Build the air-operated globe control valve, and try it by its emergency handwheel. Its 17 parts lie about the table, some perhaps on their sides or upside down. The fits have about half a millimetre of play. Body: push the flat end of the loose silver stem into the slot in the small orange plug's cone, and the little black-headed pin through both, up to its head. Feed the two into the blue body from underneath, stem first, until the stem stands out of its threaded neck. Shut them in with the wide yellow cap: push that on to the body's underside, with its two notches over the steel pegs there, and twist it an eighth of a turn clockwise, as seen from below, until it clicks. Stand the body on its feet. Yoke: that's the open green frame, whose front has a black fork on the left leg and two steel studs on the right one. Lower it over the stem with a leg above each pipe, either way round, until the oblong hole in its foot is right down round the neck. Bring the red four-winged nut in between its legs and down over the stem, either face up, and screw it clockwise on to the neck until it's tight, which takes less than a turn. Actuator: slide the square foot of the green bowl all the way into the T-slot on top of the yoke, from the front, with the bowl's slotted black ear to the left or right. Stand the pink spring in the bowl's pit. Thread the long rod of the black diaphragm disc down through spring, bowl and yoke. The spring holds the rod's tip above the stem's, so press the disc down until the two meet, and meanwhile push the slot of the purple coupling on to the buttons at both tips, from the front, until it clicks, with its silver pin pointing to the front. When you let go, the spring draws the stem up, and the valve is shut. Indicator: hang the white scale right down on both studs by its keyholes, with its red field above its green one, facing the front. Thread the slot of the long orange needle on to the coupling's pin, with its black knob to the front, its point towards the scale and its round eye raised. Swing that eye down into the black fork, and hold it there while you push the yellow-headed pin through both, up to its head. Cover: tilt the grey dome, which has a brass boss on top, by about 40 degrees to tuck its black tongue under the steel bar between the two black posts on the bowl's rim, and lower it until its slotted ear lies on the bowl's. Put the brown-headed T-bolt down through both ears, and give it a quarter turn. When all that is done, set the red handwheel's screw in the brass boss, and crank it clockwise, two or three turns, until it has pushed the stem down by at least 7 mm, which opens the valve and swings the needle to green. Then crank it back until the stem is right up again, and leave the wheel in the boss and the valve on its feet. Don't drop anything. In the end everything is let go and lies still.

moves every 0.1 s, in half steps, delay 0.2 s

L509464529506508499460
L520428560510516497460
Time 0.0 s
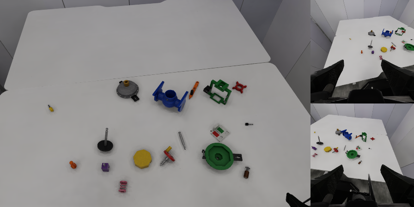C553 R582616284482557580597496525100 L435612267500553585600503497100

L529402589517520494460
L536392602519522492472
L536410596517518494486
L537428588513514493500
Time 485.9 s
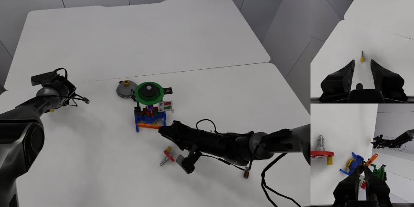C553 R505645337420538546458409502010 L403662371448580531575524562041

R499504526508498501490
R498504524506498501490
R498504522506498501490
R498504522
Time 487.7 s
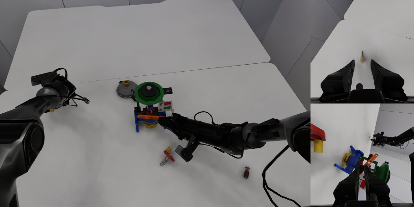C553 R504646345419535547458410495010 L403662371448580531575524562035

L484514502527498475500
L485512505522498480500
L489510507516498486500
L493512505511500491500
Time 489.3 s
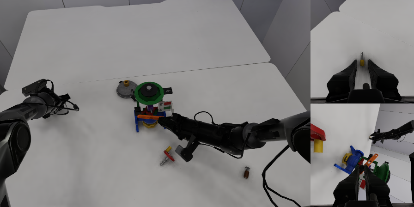C553 R504646345419535547458410495010 L400668373461581545576500565028

hold
hold
hold
L500500500500500500472
L500500500500500500472
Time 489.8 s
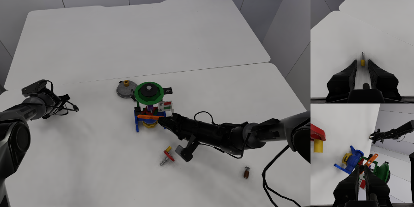C553 R504646345419535547458410495010 L400669372462581545576500565028

L500500500500500500488
L500500500500500500491
L500500500500500500491
L500500500500500500491
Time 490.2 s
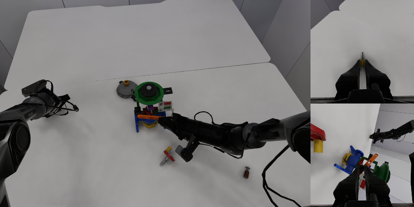C553 R504646345419535547458410495010 L400669372462581545576500565010

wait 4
L517460492502502496491
L536420484505506494491
L564392481515512488491
L582382482522516480491
L594408486524518478491
L594430488524520478491
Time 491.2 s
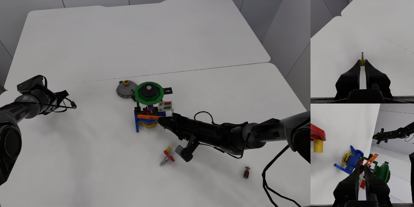C553 R504646345419535547458410495010 L404657369466580549577494563010

L590446489522520480491
L592460489520518478491
L596470488520518478491
L600476486520518478491
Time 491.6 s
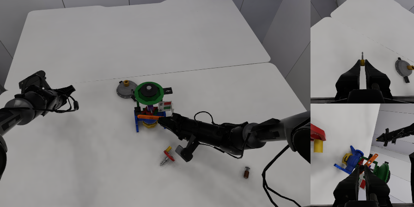C553 R504646345419535547458410495010 L419646366482576562581476553010

L600482484518518478491
L598486484517518476491
L596490482517518476491
L568490489512514483491
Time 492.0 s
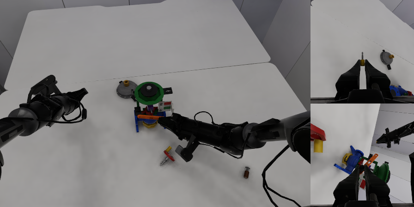C553 R504646345419535547458410495010 L433645363496572569582463543010

L568490485510512481491
L575492478510512479491
L587492471511516475491
L564490481510512483491
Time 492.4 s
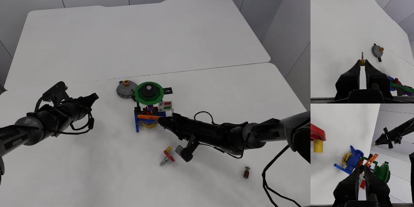C553 R504646345419535547458410495010 L444646360508568572581453536010

L565490477508512481491
L572492469508514479491
L582492462509514475491
L563490474508510481491
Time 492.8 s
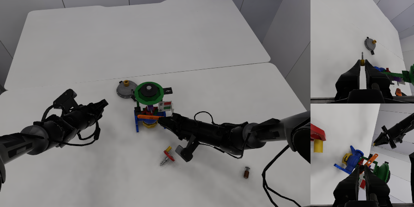C553 R504646345419535547458410495010 L455647356520565573577443529010

L559486470510508479491
L562484462513508475491
L573486451515510473491
L554484467512508481491
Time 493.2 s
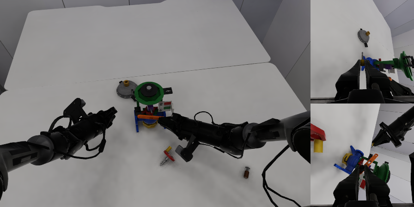C553 R504646345419535547458410495010 L465648349532560573571434523010

L548480465514506481491
L547476459514504479491
L549478453514504477491
L542476460514502479491
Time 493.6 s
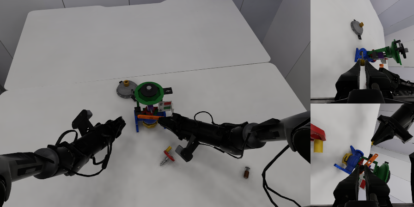C553 R504646345419535547458410495010 L475647341543551575562423516010

L539480478514500483491
L535482492511500487491
L532488497511500491491
L526496499507500495491
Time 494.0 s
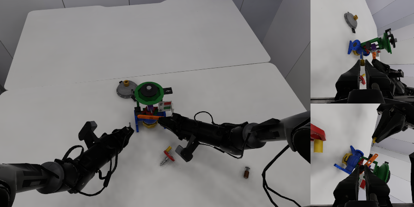C553 R504646345419535547458410495010 L481645336548543576554417512010

L522498498506500497491
L520498500504500496491
L520496500506500497491
L520496500507498495491
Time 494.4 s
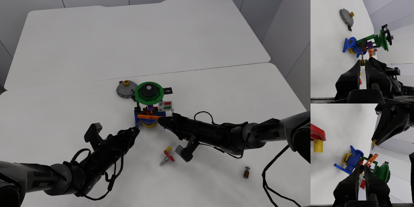C553 R504646345419535547458410495010 L486645335550539577551415510010

L518494502506498497491
L510494503
L506496503
L504496504
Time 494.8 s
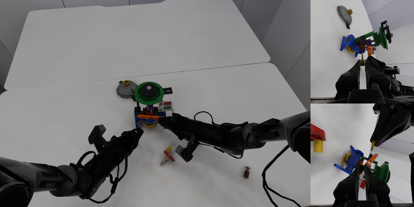C553 R504646345419535547458410495010 L488645335551536578549413509010

L504496504
L504496502
L504494502
L502496502
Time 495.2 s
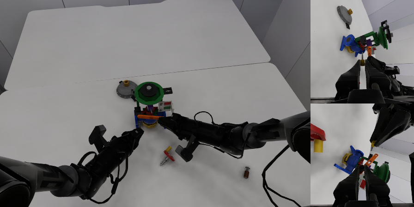C553 R504646345419535547458410495010 L488645335551536578549413509010

L502496502
L502496502
hold
hold
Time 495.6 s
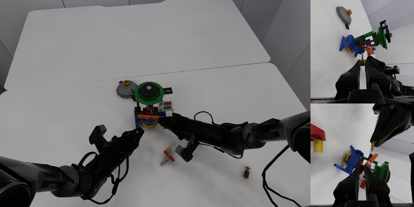C553 R504646345419535547458409495010 L489644335550535579549413508010

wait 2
R501500506500498500490
R503498510500496500490
R502496516
R500500518
R501502512
R501504506
R504506502
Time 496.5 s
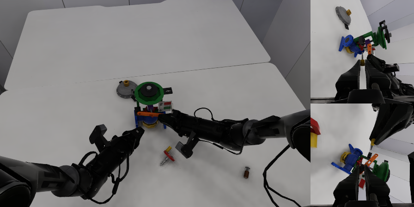C553 R504645348418534546459409493010 L489644335550535579549413507010

R504504502
R504504502
R502504502
R502504502
hold
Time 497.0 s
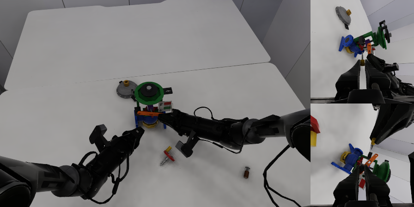C553 R504646348418534546458409494010 L489644335550535579549413507010

hold
hold
hold
R500500502
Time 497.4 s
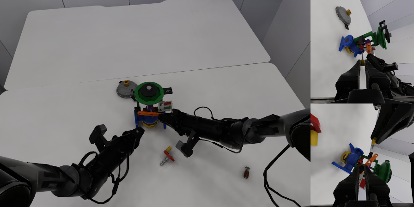C553 R504646348418535546458409494010 L489644335550535579549413507010

R498500504
R500500504
R500500504
R499500506
R499500506
R499500506
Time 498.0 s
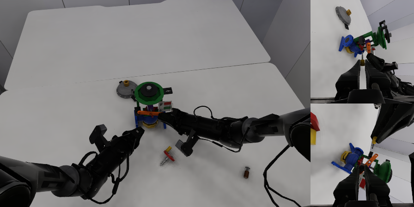C553 R504646349418535546458409494010 L489644335550535579549413507010

R499500506
hold
hold
hold
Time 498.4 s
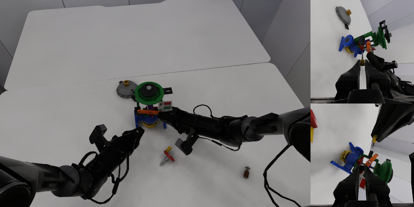C553 R504646350418535546458409494010 L489644335550535579549413508010

hold
R500500504
R499500508
R499500508
R499500508
R499500506
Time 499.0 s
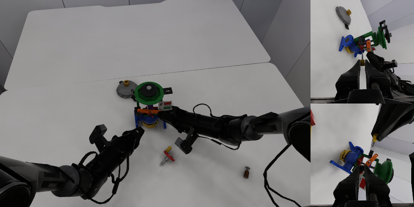C553 R504646351418535546458409494010 L489644335550535579549413508010

R499500506
hold
hold
hold
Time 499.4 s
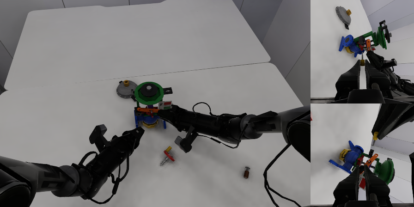C553 R504646352418535546458409494010 L489644335550535579549413508010

hold
R500496500501500488490
R500494498504502478490
R498494498504502480490
R498494498503500488490
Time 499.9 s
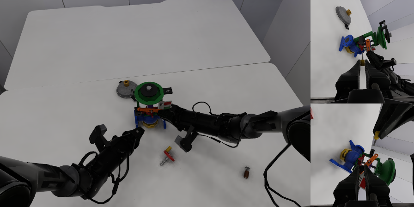C553 R505646352420539546454412494010 L489644335550535579549413508010

R498496498
R498496498
R498496498
R498496498
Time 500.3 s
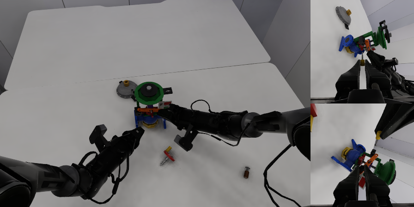C553 R505646352422542547450414493010 L489644335550535579549413508010

R498496498
R498498498
hold
hold
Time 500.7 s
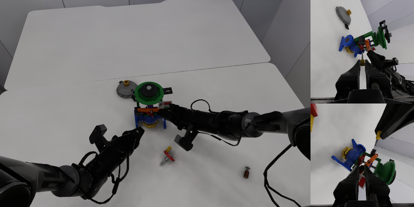C553 R505646352423542547449414493010 L489644335550535579549413508010

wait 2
R498498498500500496490
R498496498501500492490
R498494498501500488490
R498494500501500488490
R498496500501500486490
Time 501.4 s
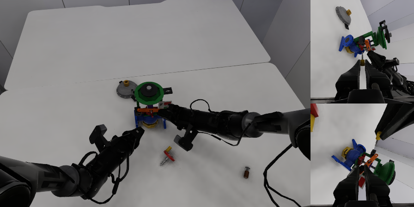C553 R505645352424544547446416493010 L489644335550535579549413508010

R500496500501500486490
R500498500501500492490
hold
hold
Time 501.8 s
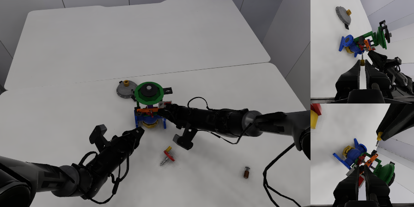C553 R505645352428550548440421491010 L489644335550535579549413508010

hold
R498498500501500494490
R500496500501502488490
R500496500502502484490
R500496500502502482490
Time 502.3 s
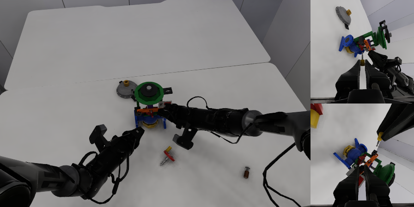C553 R505645352429551548438422491010 L489644335550535579549413508010

R500496500502500482490
R502496500502500482490
R502496500502500482490
R502496500502502482490
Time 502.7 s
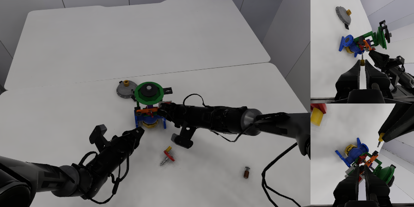C553 R504644352434557549430429490010 L489644335550535579549413508010

R502496500502502482490
R502498500502502480490
R502498500501500486490
R502500500501500494490
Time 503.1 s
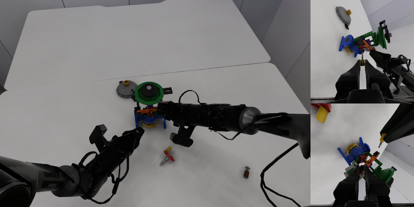C553 R504643352441563550424436489010 L489644335550535579549413508010

hold
hold
hold
L497500508500502496491
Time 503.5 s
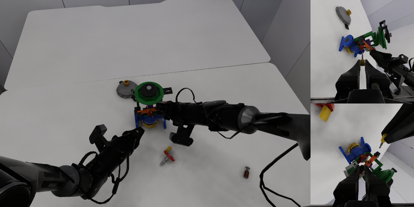C553 R505643352443565550421440489010 L489644335550535579549413508010

L496500516501504492491
L496500520501504492491
L496500520501504494491
L498502518
